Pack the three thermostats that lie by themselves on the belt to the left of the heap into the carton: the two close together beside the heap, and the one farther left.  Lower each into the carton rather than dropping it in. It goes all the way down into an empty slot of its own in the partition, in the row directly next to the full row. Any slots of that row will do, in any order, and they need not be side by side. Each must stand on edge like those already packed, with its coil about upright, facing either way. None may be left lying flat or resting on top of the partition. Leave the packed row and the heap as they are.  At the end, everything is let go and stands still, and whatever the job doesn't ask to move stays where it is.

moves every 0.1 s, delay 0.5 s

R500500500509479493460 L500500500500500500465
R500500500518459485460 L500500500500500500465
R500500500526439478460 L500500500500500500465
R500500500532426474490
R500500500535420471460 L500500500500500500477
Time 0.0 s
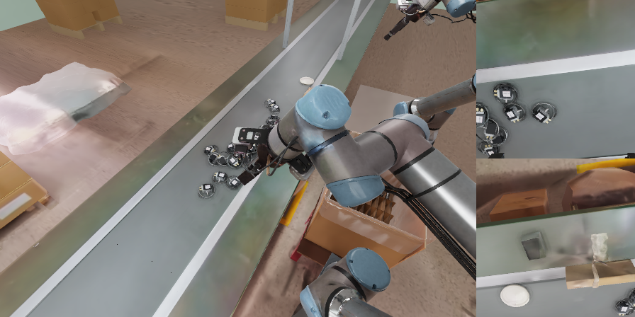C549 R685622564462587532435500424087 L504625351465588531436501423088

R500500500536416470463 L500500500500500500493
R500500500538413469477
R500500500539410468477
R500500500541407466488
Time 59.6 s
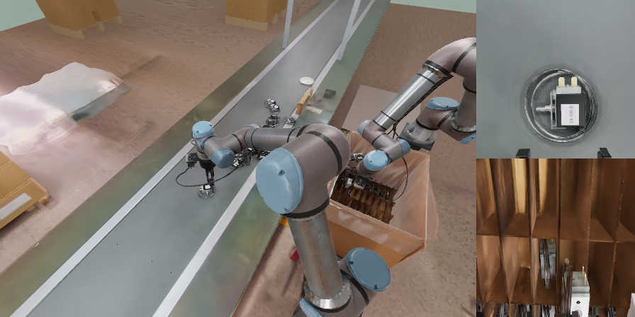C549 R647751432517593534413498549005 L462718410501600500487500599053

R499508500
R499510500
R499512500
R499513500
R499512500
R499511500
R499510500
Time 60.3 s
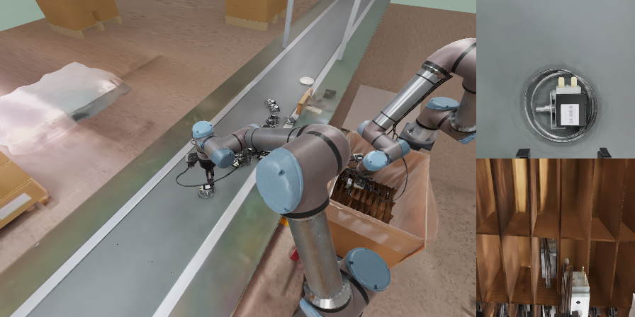C549 R647753432517592534413498549005 L462718410501600500487500599053

R500509500
R500511499
R500512499
R500514499
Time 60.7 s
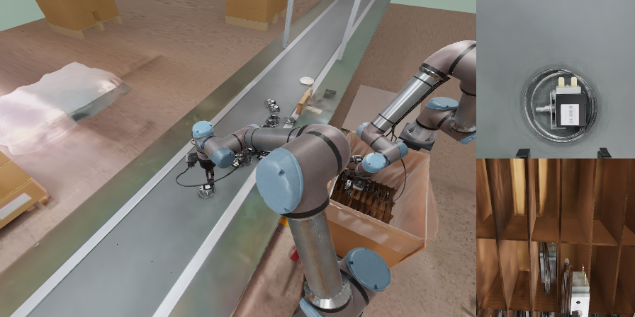C549 R647756432517592534413498549005 L462718410501600500487500599053

R500515499
R499516499
R499516499
R499514499
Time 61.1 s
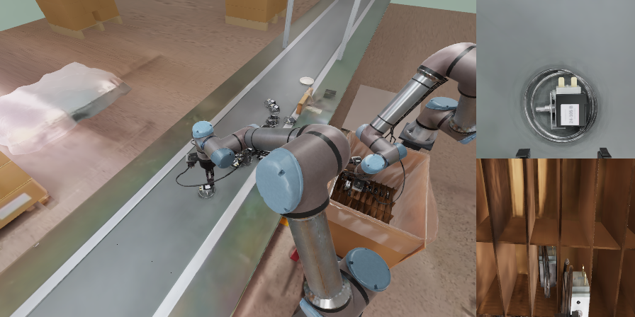C549 R647758432517592534413498549005 L462718410501600500487500599053

R499513499
R499512499
R499511499
R499511499
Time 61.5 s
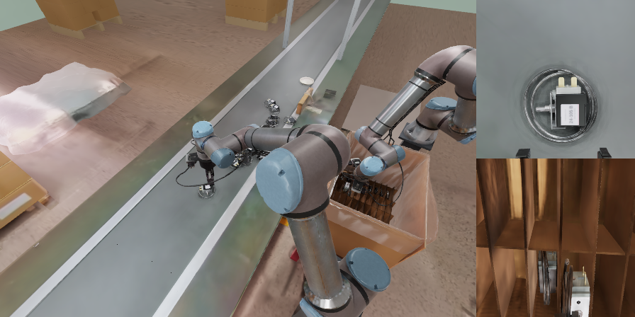C549 R647762432517592534413498549005 L462718410501600500487500599053

R499510499
R499509499
R499508499
R499507499
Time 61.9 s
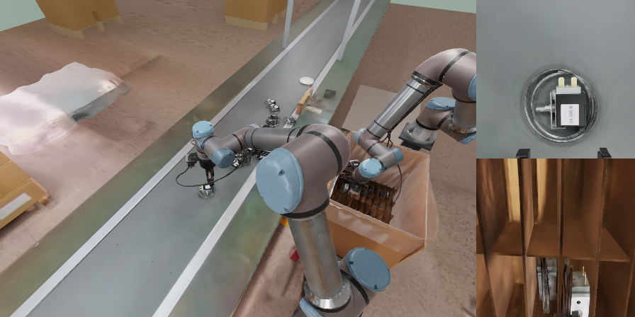C549 R647765432517592534413498549005 L462718410501600500487500599053

R499507499
R499506499
R499505499
R499505499
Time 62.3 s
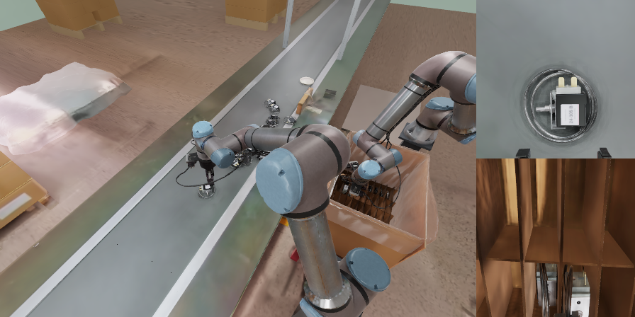C549 R647767432517592534413498549005 L462718410501600500487500599053

R499504499
R499504499
R499504499
R499504499
